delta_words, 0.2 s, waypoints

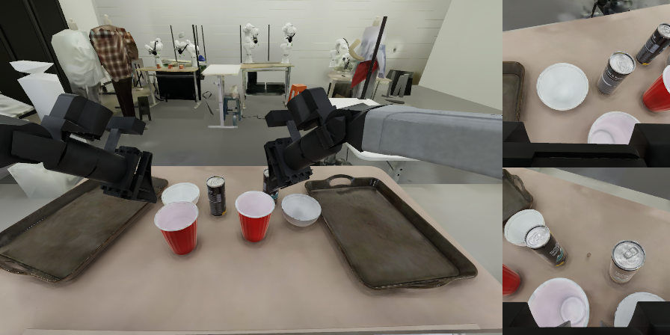R 66 320 423, -45 71 54, 84 13 53, 34. L -236 321 379, 37 70 61, 91 -13 -40, 34. Camera 475, 0 53 85, 100 -1 0

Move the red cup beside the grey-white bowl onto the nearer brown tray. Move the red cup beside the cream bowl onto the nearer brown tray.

R left 1 down 13 away 1 tipnear 1 cw 1 tipright 1 open 1 L right 4 down 12 near 1 tipnear 2 close 1
